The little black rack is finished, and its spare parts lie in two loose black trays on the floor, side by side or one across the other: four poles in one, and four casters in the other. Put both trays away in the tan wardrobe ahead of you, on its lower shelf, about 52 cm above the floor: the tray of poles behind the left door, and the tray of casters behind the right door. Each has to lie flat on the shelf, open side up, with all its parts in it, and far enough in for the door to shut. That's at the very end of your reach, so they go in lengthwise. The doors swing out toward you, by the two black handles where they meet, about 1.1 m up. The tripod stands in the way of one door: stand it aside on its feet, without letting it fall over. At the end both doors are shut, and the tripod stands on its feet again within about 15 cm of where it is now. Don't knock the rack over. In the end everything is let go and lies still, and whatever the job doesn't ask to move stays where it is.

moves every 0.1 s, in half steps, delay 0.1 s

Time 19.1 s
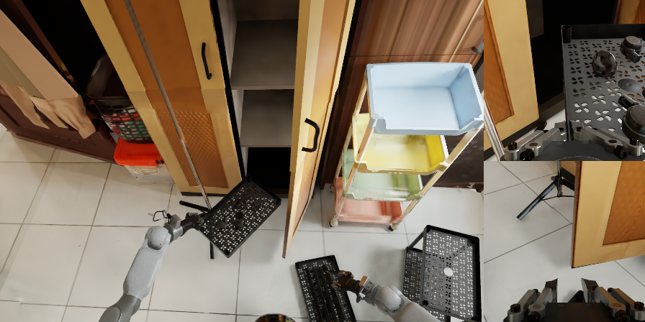C556 R554875347439561552565500576028e637778246 L431855417557554562574499433004e367802285

R498502496 L575374506504470500497
R498502496 L573374508504470500497
R500502496 L572376510504472500497
L565386509504474500497e510446557
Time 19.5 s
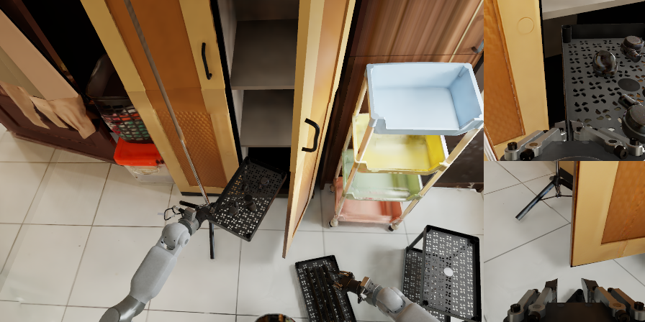C556 R554875347439560552565501576028e637777245 L444832419541554573588499452004e367801287

L543418507504482502497
L531448505502490502497
L512478503500494502497e504482518
L504486504
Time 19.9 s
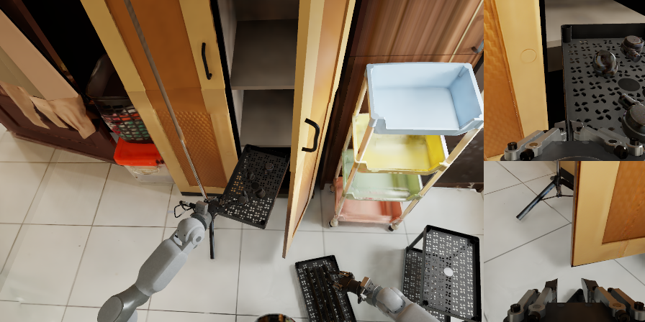C556 R554875347439560552565501576028e637777245 L452818420532554578593499463004e369795295

L496498502
L492498503
L492494503
L494494503
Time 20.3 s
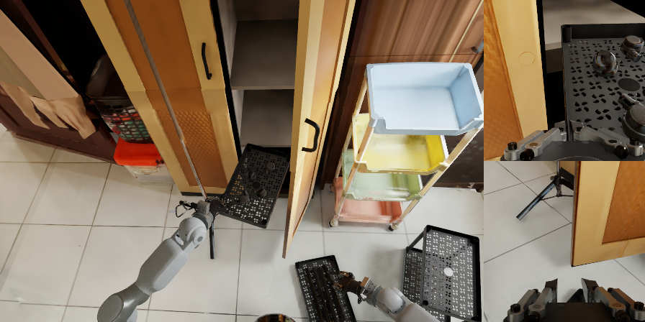C556 R554875347439560552565501576028e637777245 L453817420531554578593499463004e369794296

L496496502
L498496502
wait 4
L513500531500498500497
L527500561500494500497
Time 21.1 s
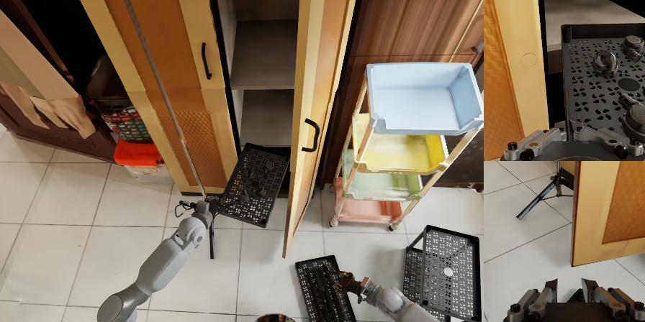C556 R554875347439560552565501576028e637777245 L453816422530553579593500464004e371794298

L547504595500492500497
L551506617498490500497
L554508629498488500497
L549506632498486500497
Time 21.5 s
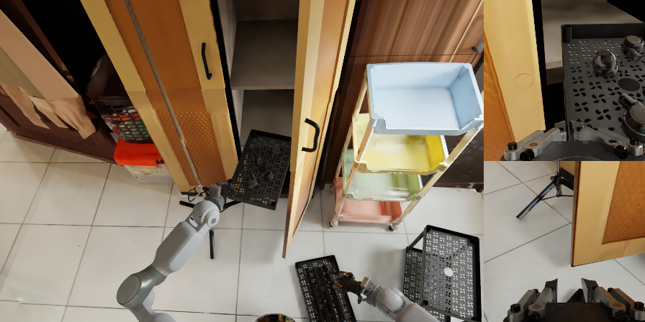C556 R554875347439560552565501576028e637777245 L463816441527553581595500469004e384795314

L548510630498486500497e612466588
L548508630498486500497e620452581
L542508624498488502497
L539508618498488500497
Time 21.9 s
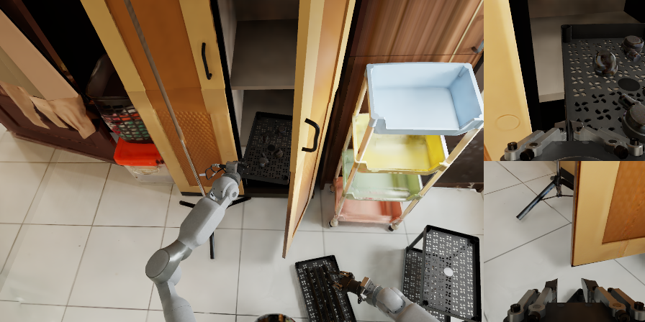C556 R554875347439560552565501576028e637777245 L475816467520553583597500476004e408789331

L518520589498488500497
L503528560498490500497
L492538535
L494536523e535488506
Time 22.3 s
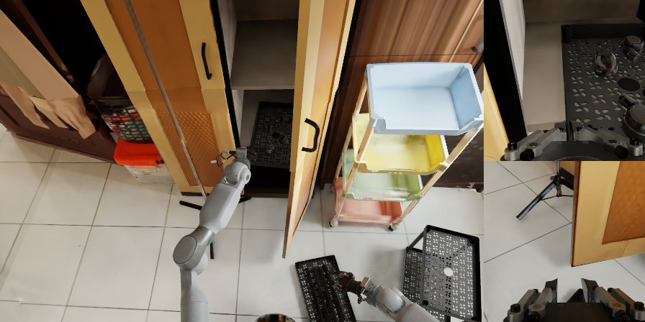C556 R554875347439560552565501576028e637777245 L481819483516553583598499482004e429784339

L497520510e514490502
L496508502
L500500500500500502522
L502502500500502502522
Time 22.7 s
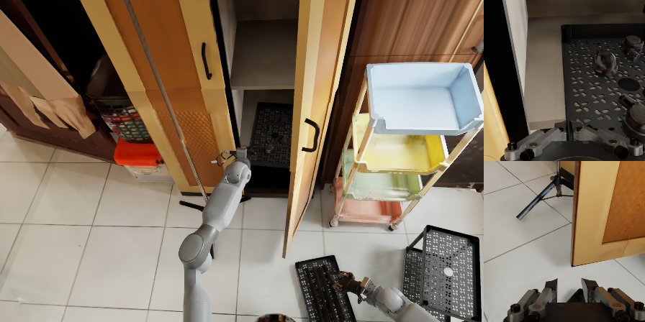C556 R554875347439560552565501576028e637777245 L480822485515553583599499483006e433783339

L502502500500502500517
L502508498
L500508498
L500506498
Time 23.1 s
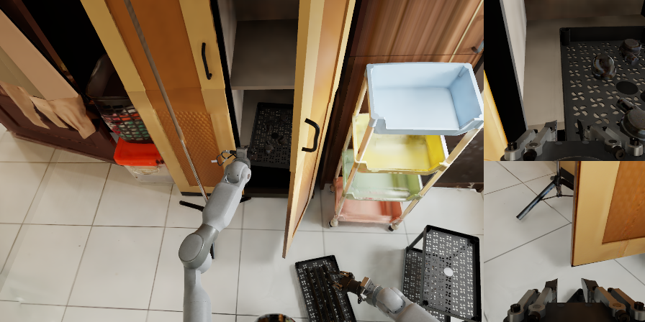C556 R554875347439560552565501576028e637777245 L481821485516553584598499482024e432783339

L500504498
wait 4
L498472482
L496446466
L522436441510502499538
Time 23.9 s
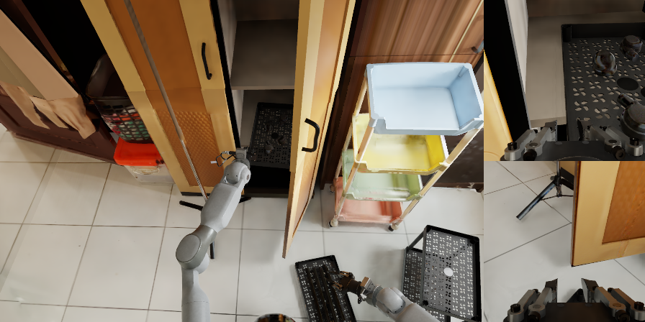C556 R554875347439560552565501576028e637777245 L479820482515554583599500483024e428784339

L552446422516504498538
L589478394522506496527e429536474
L604488384527506493509e445544474
L604506382526508495500
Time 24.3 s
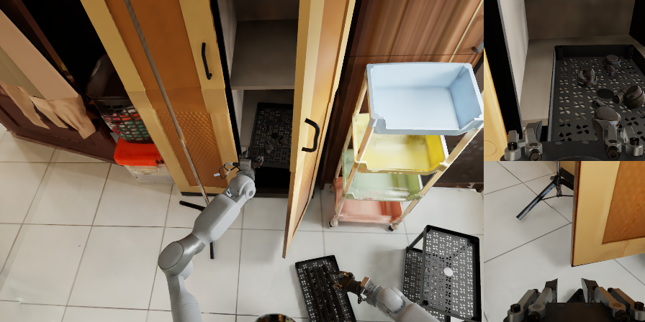C556 R554875347439560552565501576028e637777245 L486811467514542590599500485061e415788334

L593510393524508495500
L560530441524506495500
L532558482522504496500
L511558531512500499500e528546495
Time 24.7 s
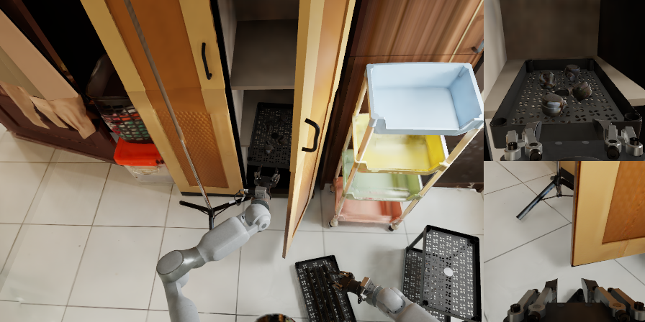C556 R554875347439560552565501576028e637777245 L501815451519525595598499481062e411798331

L513534561e547528507
L507504582
L499500587
L500494591
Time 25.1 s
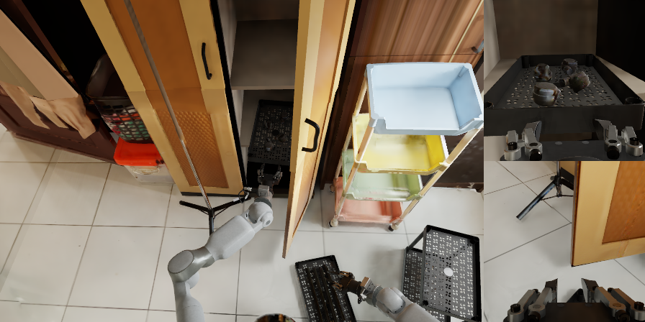C556 R554875347439560552565501576028e637777245 L505822462520522595598499479062e420802332

L500494591
L498498589
L496500589
L492498577
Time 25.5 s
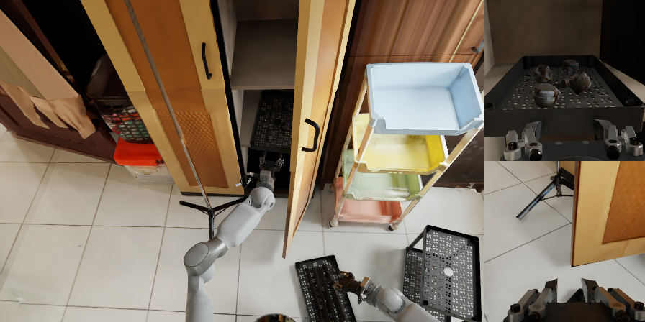C556 R554875347439560552565501576028e637777245 L508822478521522595598499479062e435798336

L489498564
L484500538
L484500516
L489498505
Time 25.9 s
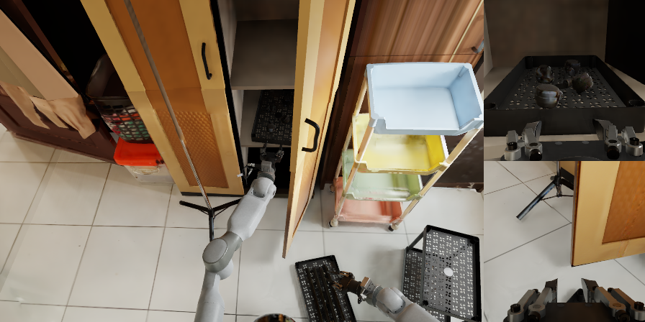C556 R554875347439560552565501576028e637777245 L507822488519522596598499480062e451794338

L500496500
L502496500
hold
hold
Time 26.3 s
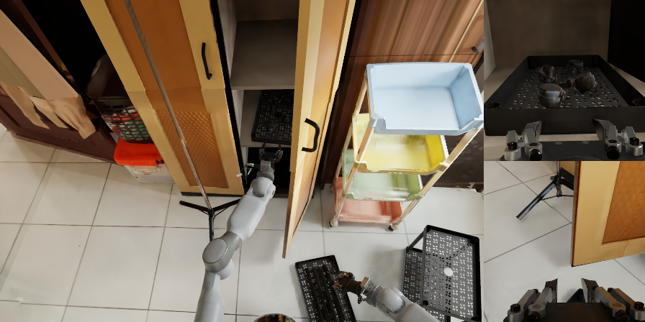C556 R554875347439560552565501576028e637777245 L507822488519522596598499481062e448795337

hold
L494496466502502500500
L487496433
L501488403511514495500
L528468386521526490500
L529458396531532487500
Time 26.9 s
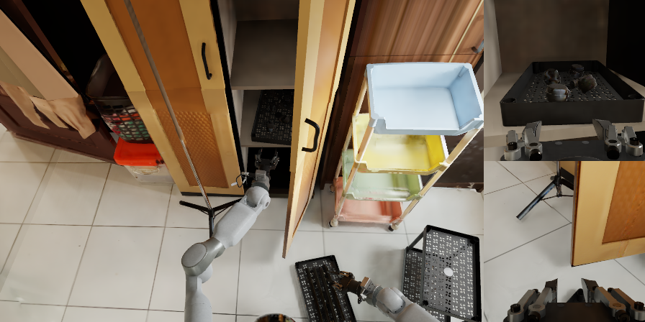C556 R554875347439560552565501576028e637777245 L502819476523515596597499477062e429800335

L527450415536536484500e417542459
L523454401537536486460e425544454
L508456386534530484460
L506468367523522489460
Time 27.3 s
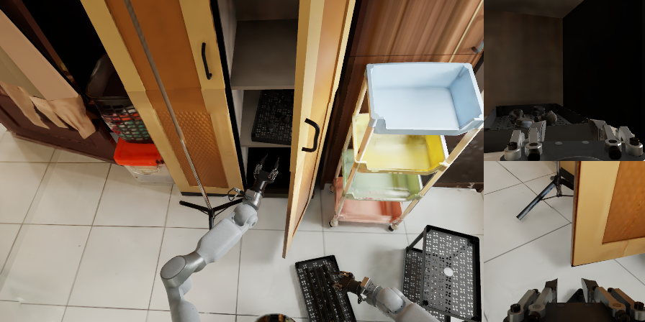C556 R554875347439560552565501576028e637777245 L505809456545486589589499455042e409807326

L506480354513512495468
L503486347508504495479e429530435
L507496342502502496493e438534432
L499496345500498496500
